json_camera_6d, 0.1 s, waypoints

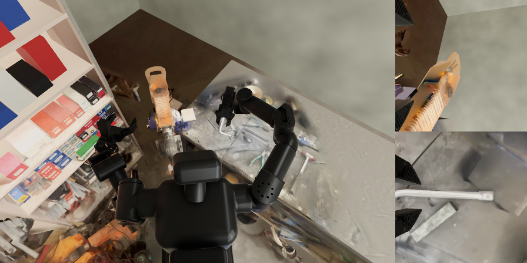R 153 -48 1341, 0 48 88, 97 21 -12, 38. L -367 -85 1150, 22 -70 68, 97 21 -10, 103. Camera 1185, 0 -48 -88
{"right": {"position": [0.153, -0.048, 1.341], "rotation": [0.240, -0.854, 0.461, 0.971, 0.210, -0.117], "gripper": 0.038}, "left": {"position": [-0.367, -0.085, 1.150], "rotation": [0.070, -0.683, -0.727, 0.973, 0.208, -0.103], "gripper": 0.103}}

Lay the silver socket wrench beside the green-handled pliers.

{"right": {"position": [0.152, -0.039, 1.354], "rotation": [0.246, -0.849, 0.467, 0.969, 0.214, -0.121], "gripper": 0.038}, "left": {"position": [-0.367, -0.085, 1.150], "rotation": [0.070, -0.683, -0.727, 0.973, 0.208, -0.103], "gripper": 0.103}}
